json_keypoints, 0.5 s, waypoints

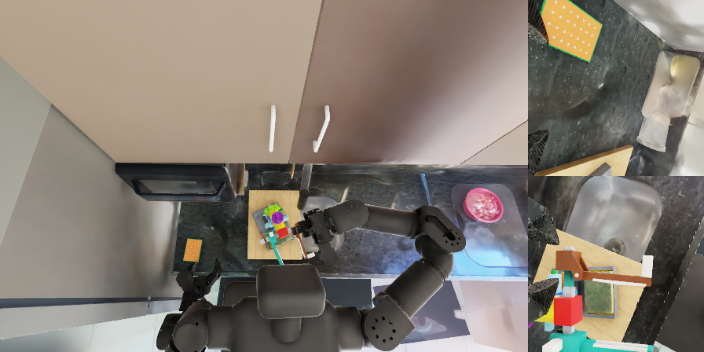R 317 -100 273, 20 6 -98, -38 93 -2, 41. L 221 291 67, 81 -8 -58, 10 -96 27, 91. Camera 77 58 1347, 39 -1 -92, 0 -100 1
{"right": {"points": [293.3, -107.2, 390.5, 329.0, -128.5, 273.8, 305.9, -71.9, 272.5]}, "left": {"points": [123.9, 299.9, 136.3, 227.0, 237.2, 82.1, 216.0, 344.0, 52.2]}}

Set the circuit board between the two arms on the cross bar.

{"right": {"points": [293.5, -107.2, 390.2, 328.9, -129.0, 273.6, 306.1, -72.6, 272.0]}, "left": {"points": [104.3, 354.6, 89.6, 215.8, 311.2, 32.9, 203.1, 422.4, 33.4]}}
